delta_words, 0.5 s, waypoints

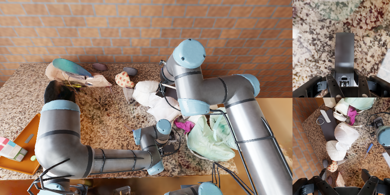R 78 472 483, -12 85 52, -36 45 -82, 87. L 101 959 362, 0 100 0, 8 0 -100, 49. Camera 998, 1 77 64, 100 -2 0

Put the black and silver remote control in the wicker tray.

R right 0 tipaway 0 open 1 L left 24 up 23 near 16 tipaway 0 close 40
